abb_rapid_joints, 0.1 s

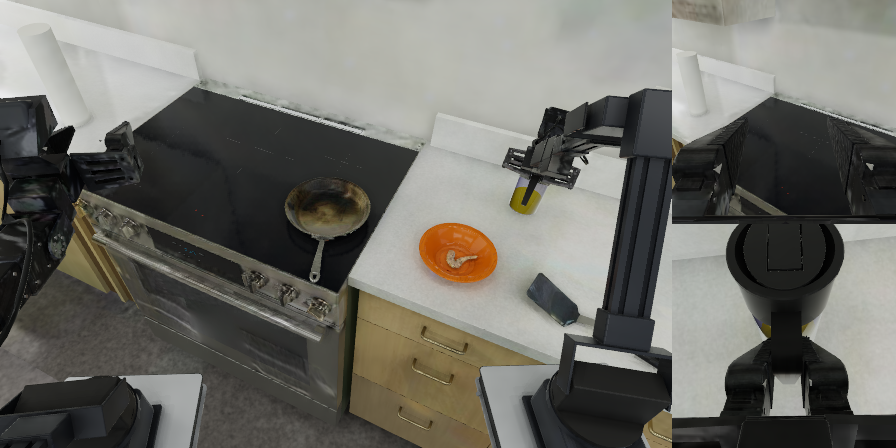R joints -11 41 2 -80 14 95, 567 -464 122, 58 -38 -72, -54 -84 0, 18. L joints 2 -54 68 1 -13 -2, 300 315 450, 100 6 -4, 7 -100 5, 66. Camera -199 24 795, 68 -3 -73, -3 -100 1
T_ROB_R: MoveAbsJ [-11.4,41.0,2.5,-80.4,14.0,94.7], vmax, fine, tool0;
T_ROB_R: g_MoveTo 18.1;
T_ROB_L: MoveAbsJ [1.7,-54.4,67.6,0.9,-12.9,-2.2], vmax, fine, tool0;
T_ROB_L: g_MoveTo 65.6;

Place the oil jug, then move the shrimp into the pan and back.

T_ROB_R: MoveAbsJ [-11.2,42.0,2.3,-84.0,14.4,98.2], vmax, fine, tool0;
T_ROB_R: g_MoveTo 0.0;
